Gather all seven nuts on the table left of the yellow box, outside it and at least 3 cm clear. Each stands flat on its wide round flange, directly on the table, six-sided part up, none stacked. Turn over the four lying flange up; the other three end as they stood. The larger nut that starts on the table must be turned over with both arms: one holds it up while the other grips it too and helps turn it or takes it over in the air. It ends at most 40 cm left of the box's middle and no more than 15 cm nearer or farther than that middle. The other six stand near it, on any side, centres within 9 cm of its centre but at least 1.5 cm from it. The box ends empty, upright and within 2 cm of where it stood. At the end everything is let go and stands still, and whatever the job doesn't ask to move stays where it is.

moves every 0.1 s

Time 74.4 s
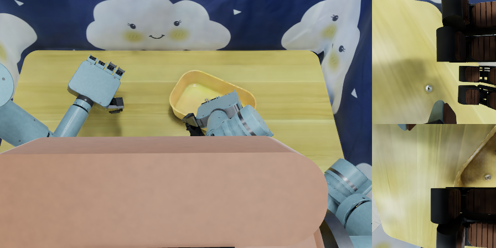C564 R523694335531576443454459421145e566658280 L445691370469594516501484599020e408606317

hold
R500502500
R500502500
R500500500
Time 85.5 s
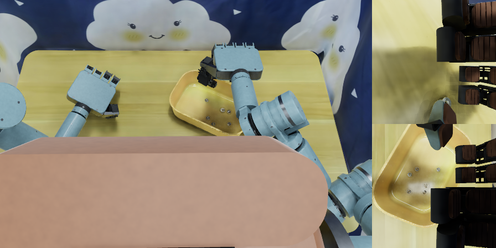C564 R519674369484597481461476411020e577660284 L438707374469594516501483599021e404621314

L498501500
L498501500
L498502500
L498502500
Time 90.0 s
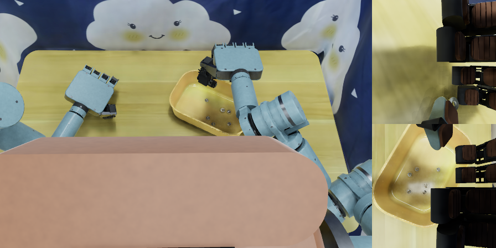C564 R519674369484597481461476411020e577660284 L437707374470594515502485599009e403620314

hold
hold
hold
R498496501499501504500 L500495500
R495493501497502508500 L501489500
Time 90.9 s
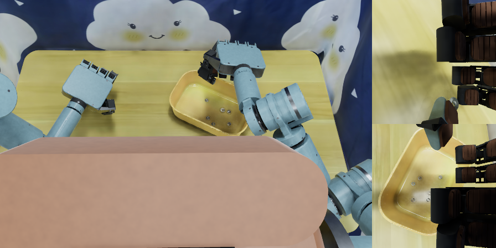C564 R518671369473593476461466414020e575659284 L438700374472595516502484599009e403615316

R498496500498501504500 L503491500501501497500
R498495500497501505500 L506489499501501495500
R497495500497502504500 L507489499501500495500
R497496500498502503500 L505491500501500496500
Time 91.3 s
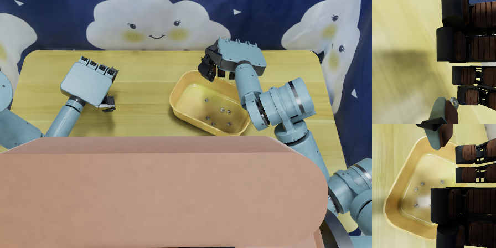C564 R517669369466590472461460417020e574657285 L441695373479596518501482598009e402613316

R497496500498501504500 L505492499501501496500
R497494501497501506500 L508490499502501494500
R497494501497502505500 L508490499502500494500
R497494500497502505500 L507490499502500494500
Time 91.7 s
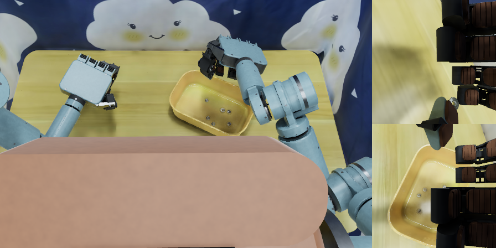C564 R515667369459586469463453420020e572656286 L444691373487597521500479598009e402612316

R496494500497501506500 L508490499502501494500
R496494500497502505500 L507491498501501494500
R496494500497502505500 L507491498501500494500
R496493500497502506500 L508490499502500494500
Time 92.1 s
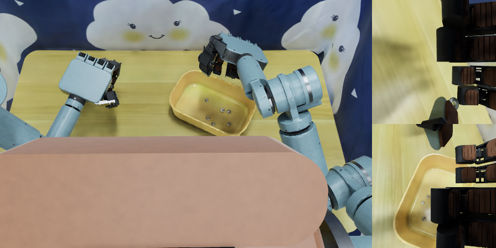C564 R514664369452581467465448423020e571655287 L447687372496597523499477597009e401613316

R497495500497502505500 L508491499501501494500
R496494501497501505500 L507491499501501494500
R497494501497501506500 L508490499502501494500
R497494500497502506500 L508491499502500495500
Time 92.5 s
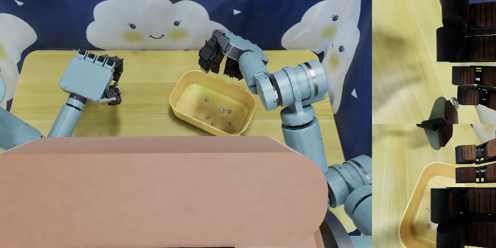C564 R512662369445575464468441426020e569654288 L450682372505597525498475597009e401613316

R497494500497502505500 L507491499501500494500
R496494500497502505500 L508490498501501493500
R496495500497502505500 L507491499502501495500
R496494500497501505500 L507491499502500495500
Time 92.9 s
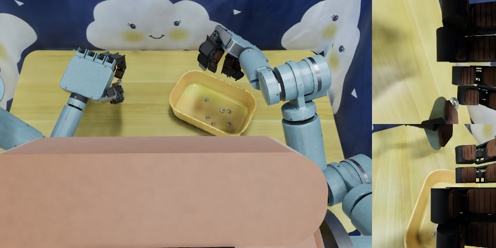C564 R511659369438569463470435430020e567652289 L454678372514595527497473596009e401614316

R497493500497501506500 L509490498501500493500
R497494501497502506500 L508491499501501494500
R497495501497502505500 L507491499502501495500
R496494500497502505500 L508490499502500494500
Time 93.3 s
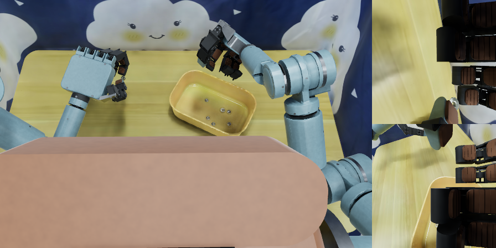C564 R509656369430560461475428435020e566651289 L457673371524592530494470595009e401615316

R496494500497502505500 L508491499501500494500
R497494500497501505500 L508491498501501494500
R497494500497501506500 L508490498502501493500
R496494500497502506500 L507491499502501494500
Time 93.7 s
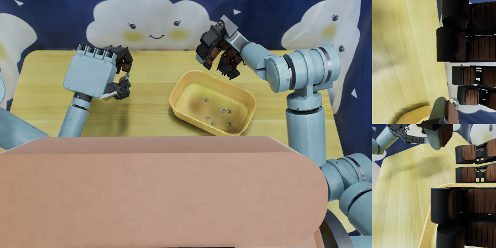C564 R508654369425553460479424438020e565650290 L461669371533589532492469595009e402616316

R496494500497502505500 L507491499501500495500
R496494500497502505500 L509490499501500494500
R497494501497502505500 L509491499502501494500
R497494500497501505500 L507491499502501494500
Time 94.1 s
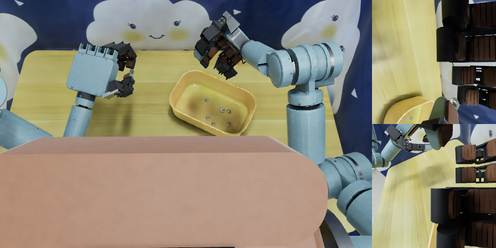C564 R506652369420545460483420443020e563648291 L464665370541585534490467594009e403618315

R497494500497501506500 L508490498502501493500
R497495500497502506500 L508491498501500494500
R496495500497502505500 L508491499501500495500
R496494500496502505500 L508490499502501494500
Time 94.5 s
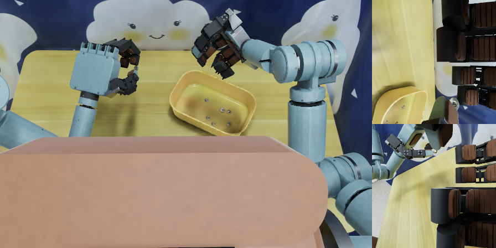C564 R505649369415535460490415448020e562647291 L468660370550579536488466593009e404619315

R497494500497502505500 L508491498502501494500
R497494501497501505500 L508491499501500494500
R496494500497501506500 L508491499501500494500
R496494500497502506500 L508491498502501494500
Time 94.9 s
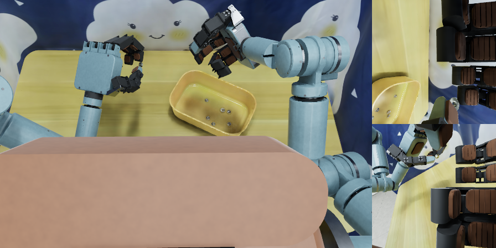C564 R503646370411525461496412453020e561645291 L472656369557573537485465592009e406621314

R496494500497502505500 L508491498502501494500
R496494500497502505500 L508491499501500494500
R496494500497501505500 L508491499501500494500
R495495500497501505500 L508490499502501494500
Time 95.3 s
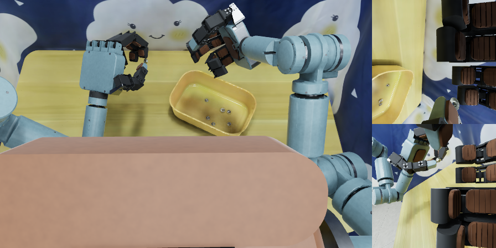C564 R501644370409516462502410457020e559644291 L475652369564566538482464592009e408623313

R495495500497502505500 L508490499502501494500
R495495499498501504500 L508491498501500494500
R494495499499500503500 L507492498501500494500
R494496499499501502500 L507492499501501495500
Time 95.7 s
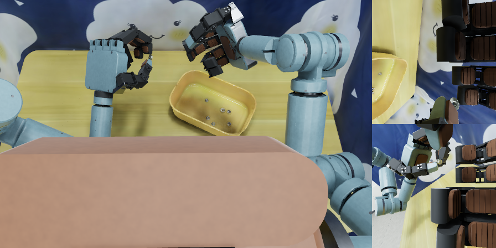C564 R499642369408510463506409460020e558644291 L478648368570560539480464591009e410625312

R494497499 L507493499501501496500
R494498499499500501500e503499504 L505494499501500496500
R495498499e504499505 L505495499501500496500
R497499500 L505495499501501497500
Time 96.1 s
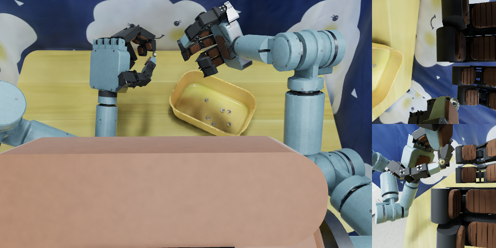C564 R496640369407508464508408461020e558643292 L481645368574554540478464591009e413626311

R496499500 L504495499501500497500
R495499499500500501500 L504495500501500497500
R496499499 L504496499501500497500
R497499499 L503497499
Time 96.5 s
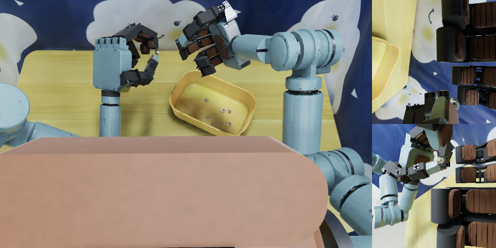C564 R495640369407507464508408461020e557642292 L482643368576550540477463590009e414627310

R498499499 L502498500500501499500
R498499500 L502497500500501498500
R497499500e504499504 L502497500
R497499499e504500504 L502498500500500498500
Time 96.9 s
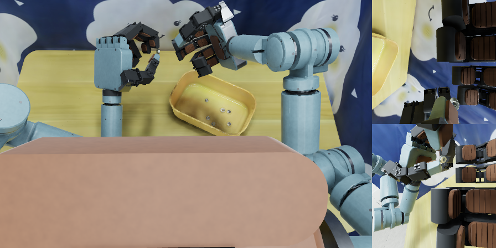C564 R493639368407507463509408461020e557642293 L483641368578548540476464590009e415627310

L502498499e500506497
R499500500 L502498499501500499500
R498500500
R498500500 L501499500
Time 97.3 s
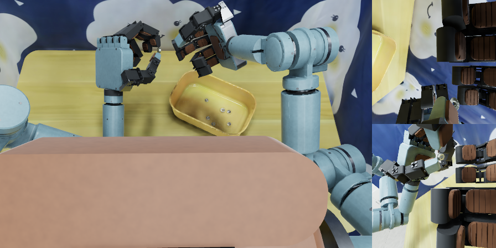C564 R493640368407507464508408461020e558642293 L484640367579546540476463590009e415628310

R498500499 L502498500500500499500
R498499499 L502498500
L501499500500500498500
R499499500 L501499500
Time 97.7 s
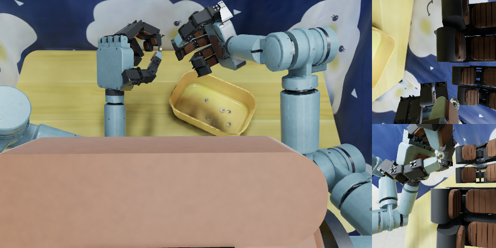C564 R493640368407507464508408461020e558642293 L484640368580545540475464590009e415629309

R498500500 L502499499
R498500500 L502498499501500499500
R498500500 L502498500
R498499499 L501499500500500499500
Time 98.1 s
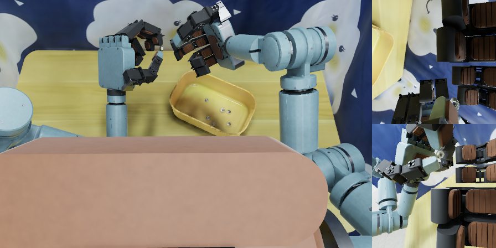C564 R492640368407507464508408461020e557642293 L485639367580543541474463589009e416629309

R499499499
Re504500503
Re504500503
hold
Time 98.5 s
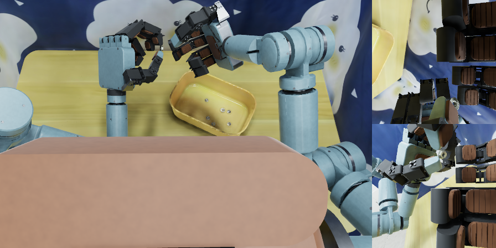C564 R491639367407507464508408461020e558642293 L485639367581543541474463589009e416629309

hold
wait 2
R500501501503501501500
R499501501507502502500
R499502501508502502500
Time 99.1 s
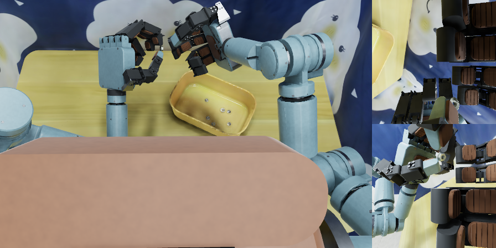C564 R491639368406508466510412454020e558645291 L485639367581543541474463589009e416629309

R499503501508502502500
R499503500508502501500
R499503500508502501500
R499501500504501501500
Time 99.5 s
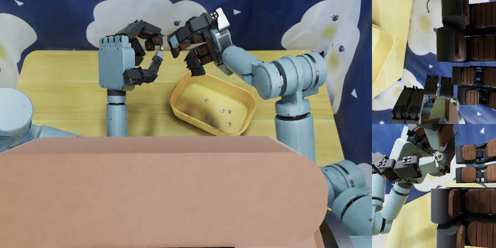C564 R490639369405509470510418444020e559650286 L485639367581543541474463589009e416629309

hold
hold
hold
R500501497
R499501495
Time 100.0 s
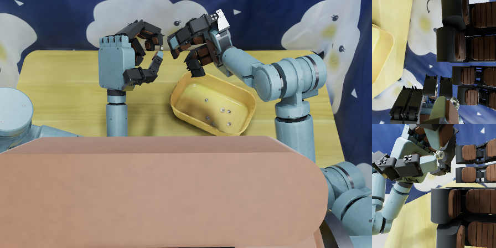C564 R491639368405509470510418444020e559650285 L485639367581543541474463589008e416629309

R499500496
R499500496
R500500496
R500500496e505503501
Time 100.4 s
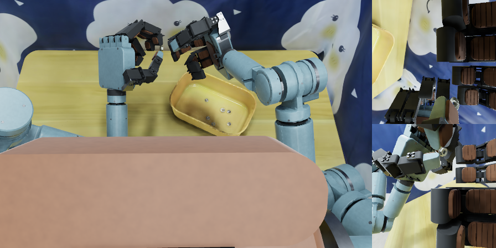C564 R490640366405509470510418444020e560651284 L485639367581543541474463589008e416629309

R499501497501500499500e506503502
R500501497
R500500497
R500500498
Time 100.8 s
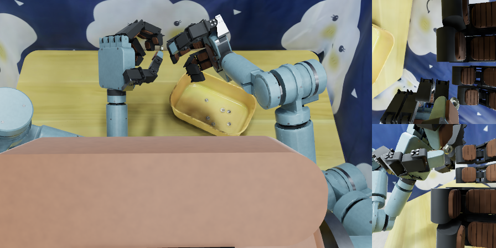C564 R490640365405510470509418443020e561652284 L485639367581543541474463589008e416629309

R500500498
R499500498
R499501497
R500500498
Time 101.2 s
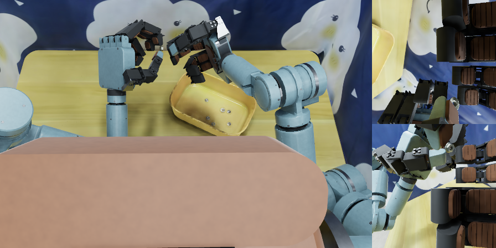C564 R490640364405510470509418443020e561652284 L485639367581543541474463589008e416629309

R499500499e504501503
R498500499e504500504
R499499500
R498499500
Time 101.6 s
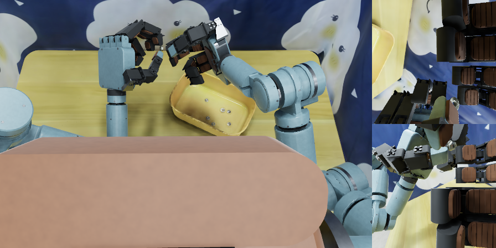C564 R490640364405510470509418443020e561652284 L485639367581543541474463589008e416629309

hold
hold
R499500500
hold
hold
hold
hold
R499500499
hold
hold
hold
hold
hold
R499500500
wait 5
R499500500
R499499500
hold
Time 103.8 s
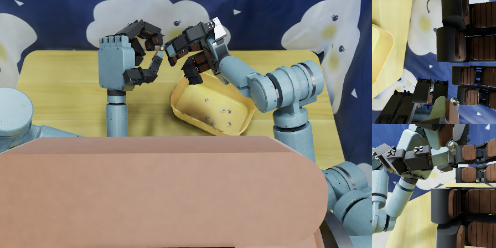C564 R489640363405510470509418443020e561652284 L485639367581543541474463589008e416629309

hold
hold
hold
R499500500
R499500500
hold
hold
hold
hold
R499500500
hold
hold
hold
hold
hold
R499500499
R499500499
hold
hold
hold
hold
R499500500
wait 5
R499499500
R499499500
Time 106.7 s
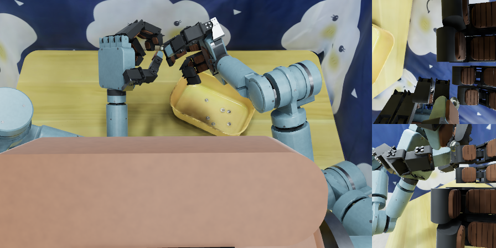C564 R488640363405510470509418443020e560652284 L485639367581543541474463589008e416629309

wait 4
R501501501
R503502502
R502502502
R501501501
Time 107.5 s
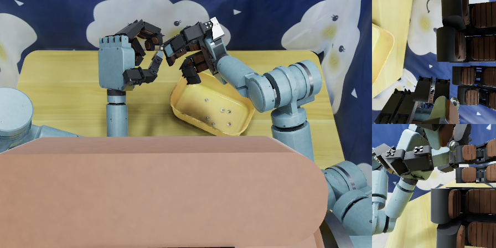C564 R488640364405510470509418443020e560652284 L485639367581543541474463589008e416629309

hold
R500501501
R499501502
R499502503
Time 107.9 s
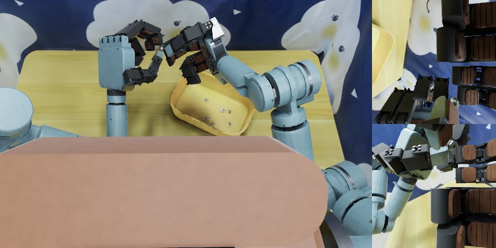C564 R488641364405510470509418443020e561652285 L485639367581543541474463589008e416629309

R499502503e505500504
R499502502e505500504
R500502502
R499502501
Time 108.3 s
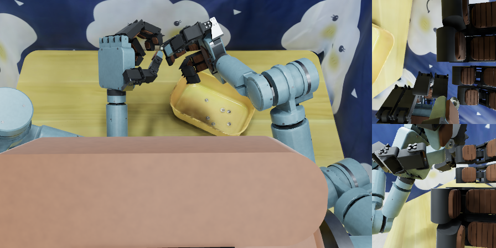C564 R487642365405510470509418444020e562651286 L485639367581543541474463589008e416629309

R499501502
R499501502
R499500500
R498500500
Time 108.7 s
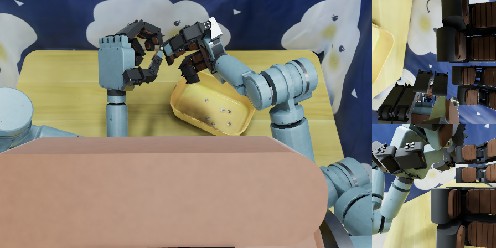C564 R487642366405510470509418444020e562651286 L485639367581543541474463589008e416629309

R497499500
R498500500
R498500500
R498500499
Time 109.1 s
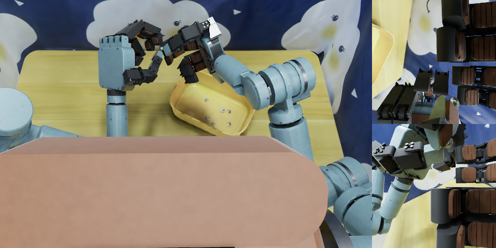C564 R486642365405510470509418444020e561651286 L485639367581543541474463589008e416629309

hold
Re504500504
Re504500504
hold
